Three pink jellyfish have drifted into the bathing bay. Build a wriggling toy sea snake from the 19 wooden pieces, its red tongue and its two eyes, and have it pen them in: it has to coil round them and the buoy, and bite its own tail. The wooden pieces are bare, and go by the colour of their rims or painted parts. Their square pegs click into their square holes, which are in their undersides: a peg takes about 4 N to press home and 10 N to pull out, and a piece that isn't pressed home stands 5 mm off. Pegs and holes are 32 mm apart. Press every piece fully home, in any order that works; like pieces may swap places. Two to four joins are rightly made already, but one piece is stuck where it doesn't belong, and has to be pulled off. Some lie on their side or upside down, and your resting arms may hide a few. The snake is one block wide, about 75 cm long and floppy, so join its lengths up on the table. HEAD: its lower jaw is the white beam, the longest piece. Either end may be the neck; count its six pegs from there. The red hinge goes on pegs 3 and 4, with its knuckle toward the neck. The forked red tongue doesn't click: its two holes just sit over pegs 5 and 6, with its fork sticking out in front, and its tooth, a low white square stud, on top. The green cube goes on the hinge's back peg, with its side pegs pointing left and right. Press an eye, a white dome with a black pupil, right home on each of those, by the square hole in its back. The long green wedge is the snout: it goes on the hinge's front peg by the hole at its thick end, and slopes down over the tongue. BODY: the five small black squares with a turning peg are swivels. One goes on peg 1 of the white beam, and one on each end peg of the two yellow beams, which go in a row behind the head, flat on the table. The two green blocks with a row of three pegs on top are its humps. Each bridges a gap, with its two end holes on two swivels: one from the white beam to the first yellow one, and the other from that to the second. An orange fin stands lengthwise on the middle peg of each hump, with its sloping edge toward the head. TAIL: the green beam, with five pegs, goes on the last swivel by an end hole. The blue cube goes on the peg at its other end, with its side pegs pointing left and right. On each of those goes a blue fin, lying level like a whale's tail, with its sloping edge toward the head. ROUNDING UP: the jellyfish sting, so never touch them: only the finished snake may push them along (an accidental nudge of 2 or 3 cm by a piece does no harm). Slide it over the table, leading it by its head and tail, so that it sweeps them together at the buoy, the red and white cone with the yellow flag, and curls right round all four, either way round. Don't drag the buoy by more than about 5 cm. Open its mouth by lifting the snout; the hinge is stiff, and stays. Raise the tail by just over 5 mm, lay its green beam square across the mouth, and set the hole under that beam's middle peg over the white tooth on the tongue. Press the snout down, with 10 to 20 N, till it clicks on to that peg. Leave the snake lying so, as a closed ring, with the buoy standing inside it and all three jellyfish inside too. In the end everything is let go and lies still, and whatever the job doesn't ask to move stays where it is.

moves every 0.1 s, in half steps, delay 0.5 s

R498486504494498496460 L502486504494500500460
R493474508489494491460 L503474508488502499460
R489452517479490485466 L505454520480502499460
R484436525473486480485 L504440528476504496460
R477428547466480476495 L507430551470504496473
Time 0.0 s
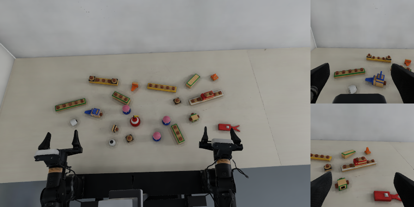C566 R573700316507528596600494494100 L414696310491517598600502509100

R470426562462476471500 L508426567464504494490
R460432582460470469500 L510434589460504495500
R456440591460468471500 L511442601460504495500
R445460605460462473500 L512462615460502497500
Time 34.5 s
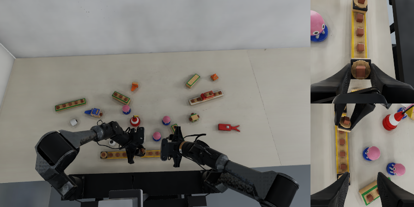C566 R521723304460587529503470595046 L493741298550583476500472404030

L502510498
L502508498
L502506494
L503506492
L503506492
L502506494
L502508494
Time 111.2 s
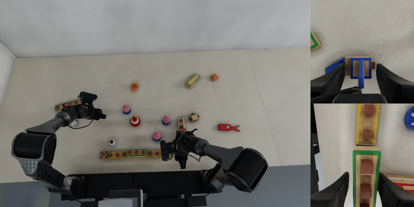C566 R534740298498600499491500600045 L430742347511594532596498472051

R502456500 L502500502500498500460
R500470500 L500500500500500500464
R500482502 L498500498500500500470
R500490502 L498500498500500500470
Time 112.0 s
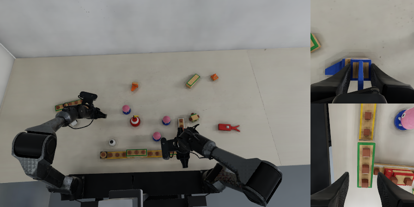C566 R534727298499600499491501600045 L431741348511594533596498474031

R500496502
hold
hold
hold
R498500498496510502506 L502478498498498498490
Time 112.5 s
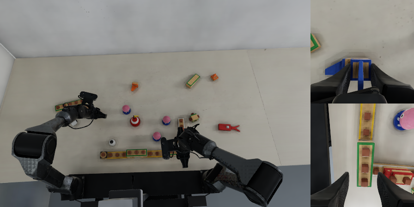C566 R534726298498600499491500600046 L431741348511594533596498473031

R494500498492518503506 L504458498498496498490
R488500495485532507500 L514434499495482488490
R483500491479542509500 L522416507493468480490
R475500488471554512500 L532408506488454471490
R471500490467562514500 L542408499484446465490
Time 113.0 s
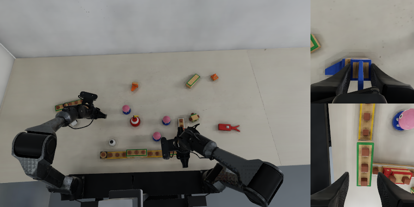C566 R534726298498600500492500600048 L431741348511594533596498473031

R464496494465566514500 L551410491479440460490
R460494497465566514500 L555412488477440458490
R458490503465566516500 L557420484475440456490
R455488507465566518500 L559428482475442456490
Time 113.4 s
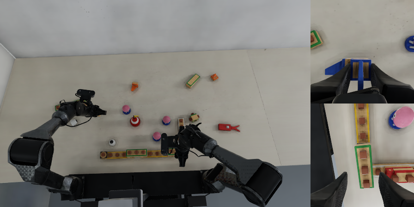C566 R532725298494600494508506599051 L433733348514594531598490485031

R455484515465566518500 L561440482473442456490
R455480521463564518500 L563448482471444458490
R454478529463564520500 L565460486469444458490
R456476535462564522500 L565470488467446458490
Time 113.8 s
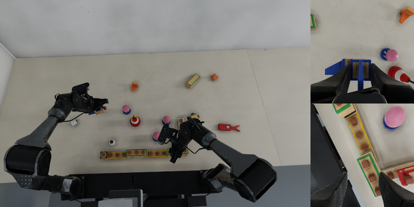C566 R526724298479596481545527585051 L441719346526593525592468524031

R457472543462564522500 L565478492465446458490
R459470547462562524500 L565484492463448459490
R462466556464562524500 L567488494461448459490
R466466562464562526500 L567488494459450459490
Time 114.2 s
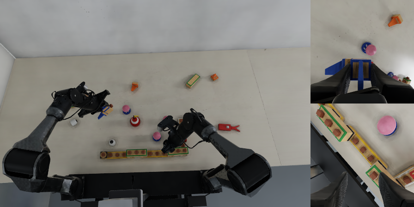C566 R521721301464590475566543561051 L450713344537590521572457554031

R471462570464562528500 L566490496457452459490
R475460576464562530500 L566490496455452459490
R482458583464560532500 L567492494453454459490
R488456589464560534500 L567490494453454459490
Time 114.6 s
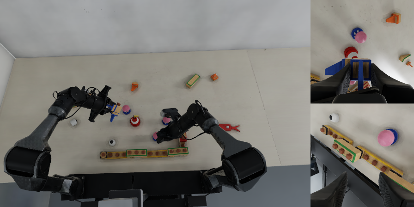C566 R514716309445580475576560525051 L460711343551584519541457581031

R498454594466558536500 L562490496451456459490
R504454596468556536500 L562488498449458458490
R506458589472548534500 L560486502447460458490
R509464581476542530500 L558482502447462458490
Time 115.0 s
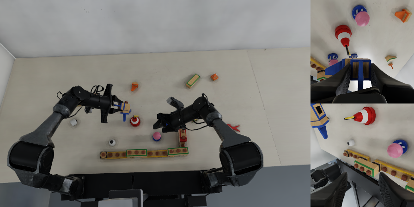C566 R510710320427567485569571487051 L470709343563576517506473596031

R503472568480534527500 L558480502445464456490
R500480560482530523500 L556476500445468456490
R483494541489520517500 L550476499449472458490
R472506526493512510500 L544476501454478463490
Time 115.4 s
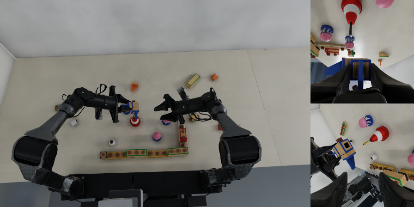C566 R510704335414551500546576454051 L480708343574565517478501597031

R477510516496506504500 L536476500462482467490
R485508511 L532478498468486472490
R495506510 L526480498475490478490
R499506508 L522482495479494481490
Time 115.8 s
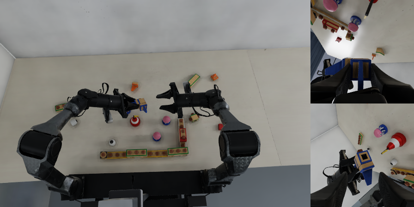C566 R511699346409539513524575439051 L488706345584551518459538583031

R499506508 L516486493485498485490
R499506508 L513488491491502489490
R500506506 L511488489495504492490
R500502504 L511488489496504494490
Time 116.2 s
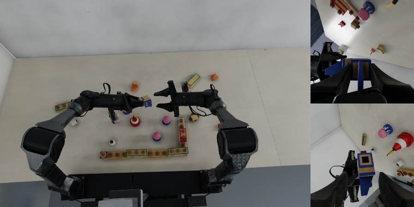C566 R508700347409538514522575438051 L493704347588542521456557570031

L511488489496504494490
L511488489496504494490
L507490490496504496490
L504494494
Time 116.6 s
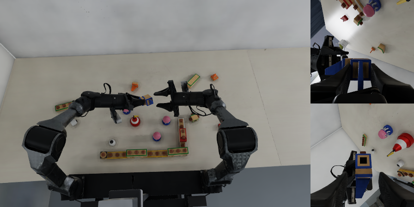C566 R508700348409538514522575437051 L493704348589540521457562566031

L502496498
hold
hold
hold
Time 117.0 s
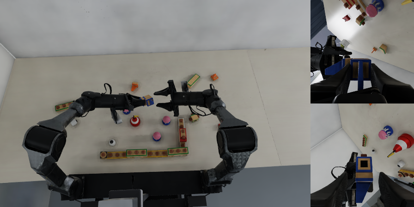C566 R508700348409538515521574437051 L494703347590539520458563565031

R484508499498500502500
R470514500496500504500
R460518501
R460518503
R470512504
R480508505
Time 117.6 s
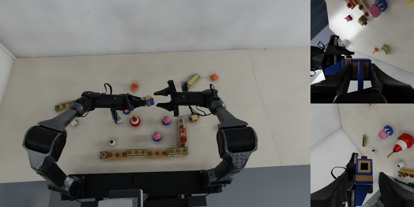C566 R508701348409538515521574437051 L495703346591538519459565565031

R490502503
R496500502
hold
hold
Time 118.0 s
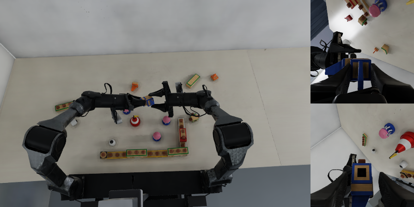C566 R501703348408537514520573435051 L495703346591538519459564565031

hold
hold
R500500500500500500460
R500500500500500500460
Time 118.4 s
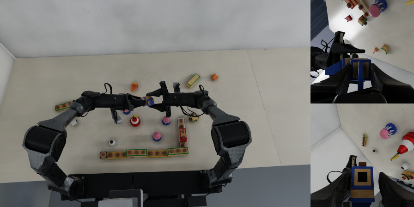C566 R500704349408537514520574435051 L495703346590538519459564565031

R500500500500500500463
R500500500500500500469
R500500500500500500469
R500500500500500500469
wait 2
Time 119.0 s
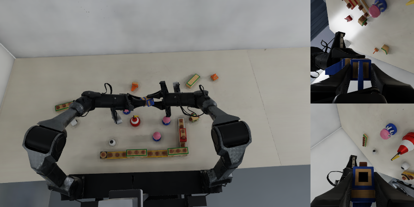C566 R499704349408537514520574436031 L495703346590538519459564565031

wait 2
R509504509500504498490 L490500499
R519506517500508498490 L480502499500498502490
R522508524500510496490 L474504496
R528510528500512496490 L468506492
R528510528500512496490 L470506492
R536512536500514494490 L472506496
R541514543503518492490 L474508498
R545516545503520492490 L474508498
R549516549503520492490 L476508498
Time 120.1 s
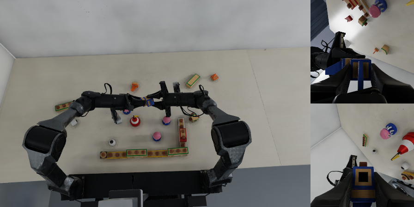C566 R499704349408537514520574436031 L494703346591538518460565565031

R553518554503522490490 L476508498
R556520558503524490490 L476508498
R558520558503524490490 L476508498
R558520558503524490490 L474508498
R558520558503524490490 L476508498
R556520556503524488490 L476508498
R558518556503526488490 L476508498
R558520556503526488490 L476508496
R558520556503526488490 L476508496
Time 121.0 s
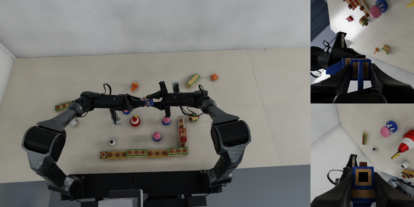C566 R499704348408536512520574435031 L494702346591537518460565565031

R558520556503526488490 L476508498
R558520556503524488490 L476508498
R562520558505534482490 L474508496497492512490
R566520561506542476490 L474510496497486518490
R564522558506540476490 L474510496497486516490
R547518541503528484490 L482510493497492512490
R515502509498504500490 L490506499500500502490
R506496500497494508490 L492506501502506496490
R502496496497496508490 L494504500502504498490
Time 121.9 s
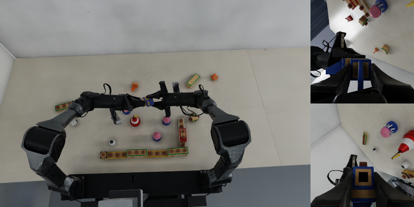C566 R500704350409538516520574436031 L493702346590539520458564564031

R500496494500498502490 L496506500
R498496494 L498504502
R498496494 L498504502
R502496496 L496504502
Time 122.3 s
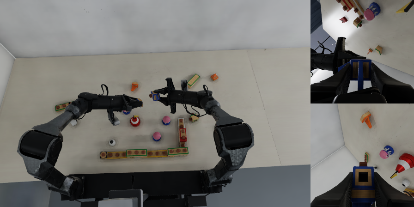C566 R507707357416545530517574434031 L491703345587543522453563562031

R502496496 L496504504
R502496496 L496504504
R502496496 L496504502
R500498496 L498504502
L498504502
L498504502
L498504502
